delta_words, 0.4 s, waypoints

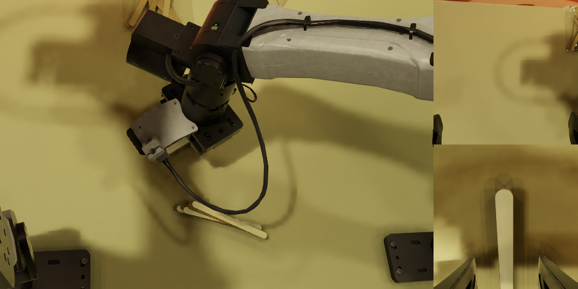R 108 694 318, 2 100 0, -60 1 80, 48. L -187 403 365, -3 89 46, 100 -2 10, 98. Camera 711, 19 90 40, 98 -20 0

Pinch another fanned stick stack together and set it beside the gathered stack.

R up 26 tipaway 0 open 2 L right 7 up 1 away 2 cw 2
